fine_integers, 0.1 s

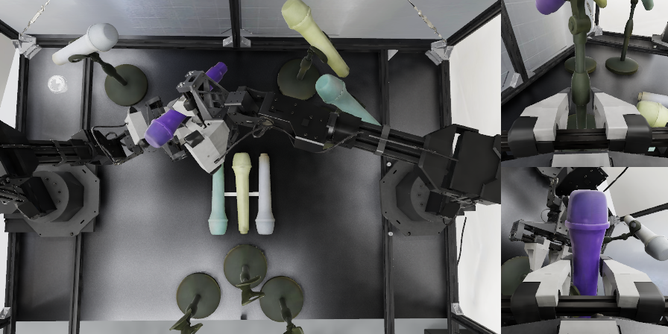R 165 121 265, 12 82 -56, 58 40 71, 32. L 194 99 121, 43 -89 -13, -90 -44 0, 24. Camera 4 -14 927, 8 -1 -100, 0 -100 1
16461,12150,26494,-8832,-24692,-13654,3195,19408,9852,12092,16485,-10296,14506,2424

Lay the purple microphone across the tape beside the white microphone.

13718,13712,27871,-8429,-24708,-13741,0,19146,9755,11757,16549,-10504,14358,0
